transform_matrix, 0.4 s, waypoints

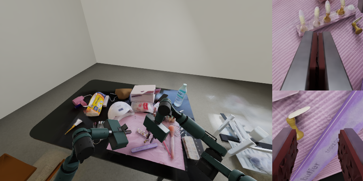R 435 -91 47, -23 25 -94, -79 -62 3, 24. L 448 38 111, 39 -63 -67, -86 -51 -2, 0. Base. Camera 156 0 654, 79 -1 -61, -1 -100 0
right matrix: 0.575 -0.785 -0.230 0.435 -0.745 -0.619 0.248 -0.091 -0.337 0.029 -0.941 0.047; gripper: 0.024
left matrix: 0.326 -0.859 0.394 0.448 -0.580 -0.511 -0.634 0.038 0.746 -0.021 -0.665 0.111; gripper: 0.000
base: 0.000 0.000 0.000

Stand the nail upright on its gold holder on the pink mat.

right matrix: 0.716 -0.607 -0.346 0.449 -0.550 -0.795 0.255 -0.075 -0.430 0.008 -0.903 0.047; gripper: 0.019
left matrix: 0.328 -0.859 0.394 0.448 -0.579 -0.512 -0.634 0.038 0.746 -0.020 -0.665 0.111
